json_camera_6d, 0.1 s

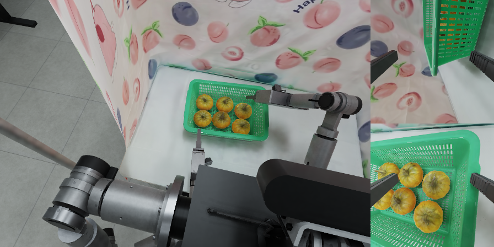R 297 -97 867, -27 -13 95, 95 13 29, 92. L 51 61 840, 7 -81 58, -1 58 81, 92. Camera 890, 0 -44 -90
{"right": {"position": [0.297, -0.097, 0.867], "rotation": [0.159, -0.984, -0.084, 0.948, 0.129, 0.290], "gripper": 0.092}, "left": {"position": [0.051, 0.061, 0.840], "rotation": [0.997, 0.065, -0.035, -0.009, 0.583, 0.813], "gripper": 0.092}}

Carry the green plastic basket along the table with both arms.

{"right": {"position": [0.356, -0.110, 0.879], "rotation": [0.336, -0.923, -0.188, 0.911, 0.268, 0.313], "gripper": 0.092}, "left": {"position": [0.051, 0.061, 0.840], "rotation": [0.997, 0.065, -0.035, -0.009, 0.582, 0.813], "gripper": 0.092}}
